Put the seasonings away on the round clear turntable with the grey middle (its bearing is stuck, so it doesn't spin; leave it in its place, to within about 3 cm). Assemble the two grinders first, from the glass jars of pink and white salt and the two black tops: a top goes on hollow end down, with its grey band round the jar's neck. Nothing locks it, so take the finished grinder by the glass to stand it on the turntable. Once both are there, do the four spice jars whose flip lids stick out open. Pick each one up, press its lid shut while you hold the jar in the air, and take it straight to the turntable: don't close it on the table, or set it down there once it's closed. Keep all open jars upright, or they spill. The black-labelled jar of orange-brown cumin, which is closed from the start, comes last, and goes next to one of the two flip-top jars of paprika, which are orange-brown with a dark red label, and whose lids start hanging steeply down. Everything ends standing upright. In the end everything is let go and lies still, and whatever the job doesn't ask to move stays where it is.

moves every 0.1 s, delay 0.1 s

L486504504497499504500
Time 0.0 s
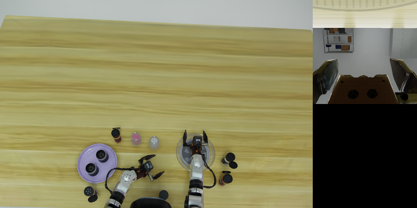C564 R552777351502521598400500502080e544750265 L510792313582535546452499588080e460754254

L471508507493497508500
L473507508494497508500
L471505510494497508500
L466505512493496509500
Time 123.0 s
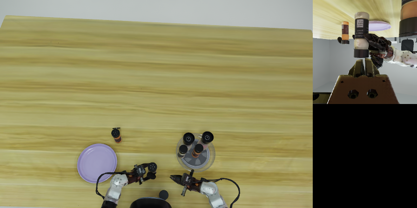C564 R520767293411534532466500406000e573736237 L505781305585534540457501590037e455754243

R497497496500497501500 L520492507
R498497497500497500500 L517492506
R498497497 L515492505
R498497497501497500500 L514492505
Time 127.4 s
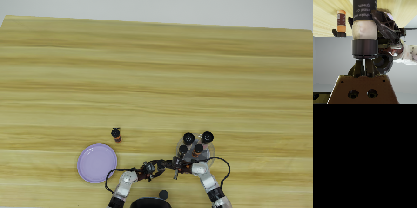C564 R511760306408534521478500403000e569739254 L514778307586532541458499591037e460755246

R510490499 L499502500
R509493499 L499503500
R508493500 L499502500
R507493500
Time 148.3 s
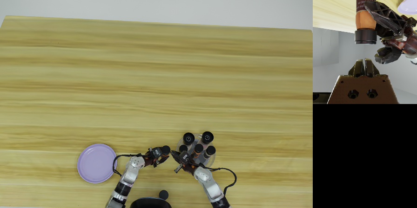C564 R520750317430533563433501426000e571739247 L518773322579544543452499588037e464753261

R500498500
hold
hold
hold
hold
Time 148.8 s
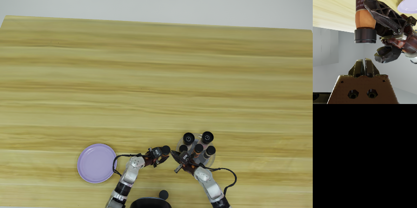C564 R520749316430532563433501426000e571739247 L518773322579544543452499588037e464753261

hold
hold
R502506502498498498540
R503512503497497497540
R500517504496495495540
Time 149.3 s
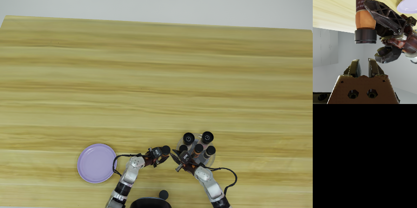C564 R520751317429534561435499424030e571738248 L518773322579544543452499588037e464753261

R497520503496495493536
R494519504496494493523
R492518503495495493510
R494513502496497495500
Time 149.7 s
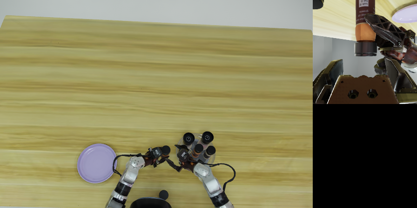C564 R518756318427541555440500420066e571738252 L518773322579544543452499588037e464753261

R494511503497497495500
R494509504498497496500
R495507504498497496500
R496507504498498496500
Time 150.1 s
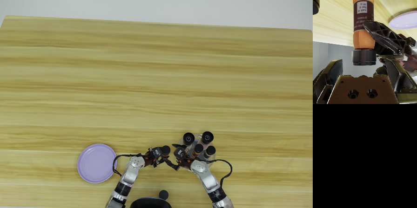C564 R517759319427545551442499419066e570738255 L518773322579544543452499588037e464753261

R495506504498498496500
R495506504499498497500
R495506504499497497500
R495505506499497496500
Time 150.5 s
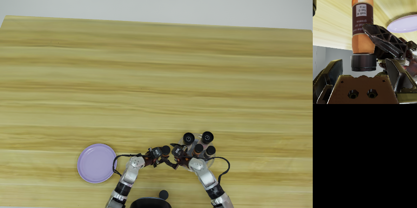C564 R515761320427549548444498417066e568738258 L518773322579544543452499588037e464753261

R496503505499498497500
R499503502
hold
hold
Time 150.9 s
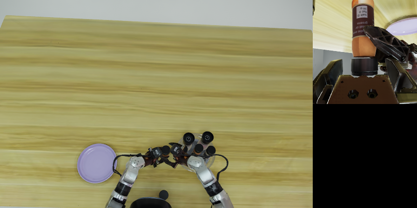C564 R514762321427551546446498416066e568738260 L518773322579544543452499588037e464753261

hold
hold
hold
hold
hold
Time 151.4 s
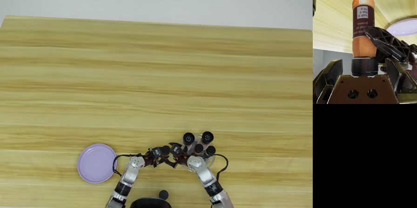C564 R514762321427551546446498416066e568738261 L518773322579544543452499588037e464753261

hold
R499500501500500500460
R499500501500500500460
R500500500500500500460
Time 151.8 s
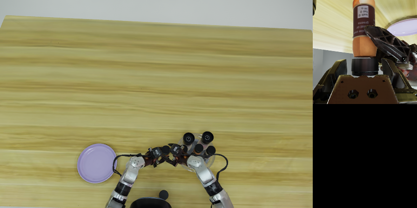C564 R514762321427551546446499416046e568738261 L518773322579544543452499588037e464753261

R501500500500500500461
R500500500500500500461
R500500500500500500461
hold
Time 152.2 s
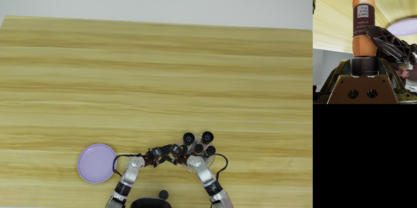C564 R514762321427551546446498416040e568738261 L518773322579544543452499588037e464753261

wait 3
L500500500500500500530
L500500500500500500530
L500500500500500500525
L500500500499500500506
hold
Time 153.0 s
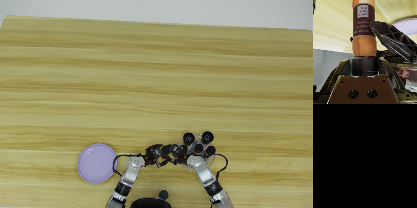C564 R514762321427551546446498416040e568738261 L518773322579544543452499588065e465753261

hold
hold
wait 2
R506487505 L498500502500501501500
R512474511 L496501503500502501500
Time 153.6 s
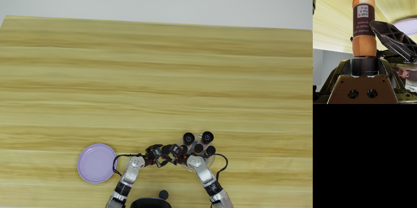C564 R514762322428552546446499416040e568738261 L518773322579544543453499588065e464753261

R511476510 L496502502
R513475509500503502490 L496504501
R518472509499506501490 L497503500
R520467511500507501490 L497503501
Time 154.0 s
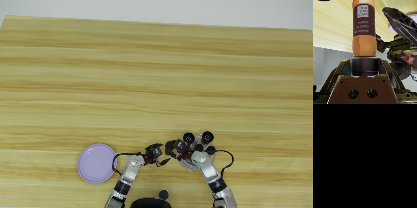C564 R519754325429552547444499417040e570734263 L517772322579544541454499589065e464752262

R524469505500508502490 L497502501
R530473500500509502490 L497502501
R531476498501508501490 L498502500
R530486491501508501490
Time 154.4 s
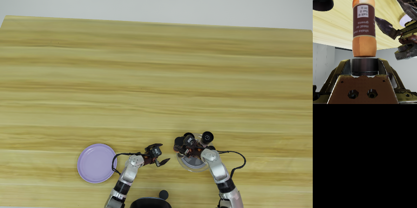C564 R530744326435553555435500424040e574729260 L517773322579545541454499589065e464752262

R532496485500508501490
R530499483501508502490
R527503486503508502490
R524510486504508501490
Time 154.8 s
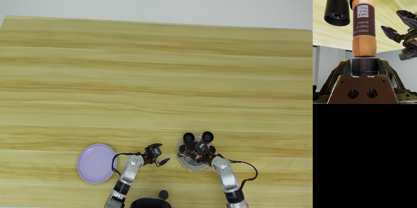C564 R540746321441554560428497431040e577728252 L517773322579545542454499589065e464752262

R522513488504508500490
R512520496504508499490
R504527503504508499490
R499533504502508499490
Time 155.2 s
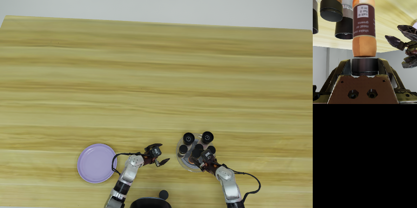C564 R545753317445552566422497438040e576731242 L517773322579545542454499589065e464752262

R499538501500507499490
R499536501500504499490
R499533500500503499490
R501522500
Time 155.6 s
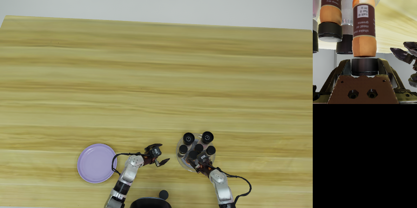C564 R544765318450551570418498443040e572738241 L517773322579545541454499589065e464752262

R500518499
R501517499
R500516499
R500514499
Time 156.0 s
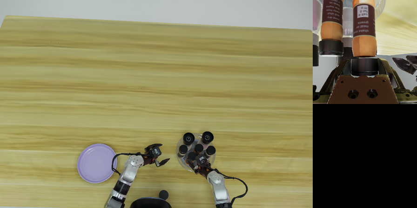C564 R545772318452551571417499445040e570740241 L517773322579545541454499589065e464752262

R499509499
R499507499
R499507499
R499509499
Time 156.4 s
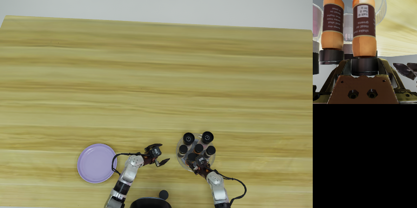C564 R545775318452552571417499445040e569741241 L517773322579545541454499589065e464752262

R499509499
R499507499
R499504499
R498501499
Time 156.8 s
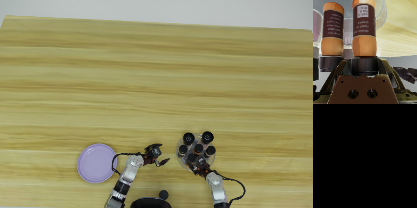C564 R545778318452552571416499445040e568742241 L517773322579545541454499589065e464752262

R498500499
R498500499
R498500499
R498500499
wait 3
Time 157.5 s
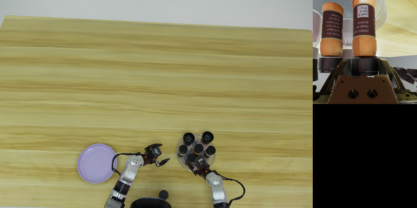C564 R545778318452552571417499445040e568742241 L517773322579545541454499589065e464752262

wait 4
R500500500500500500514
R500500500500500500513
R500500500500500500511
hold
hold
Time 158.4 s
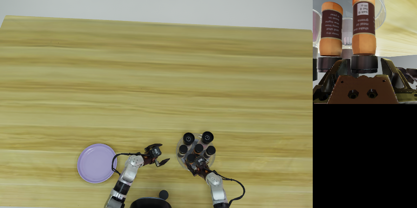C564 R544778318452551571417499444051e568742241 L517773322579545541454499589065e464752262

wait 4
R500490501499492498500
R499480502499485497500
R494475498499481496500
R489477492498480498500
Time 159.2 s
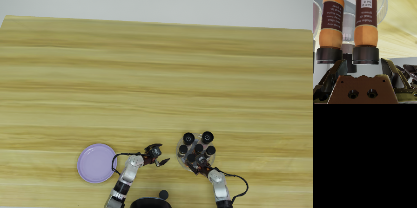C564 R544774318446554565424502435051e571739243 L517773322579545541454499589065e464752262

R485484484498479498500
R483489480498478497500
R483495476499478497500
R484498476500478496500
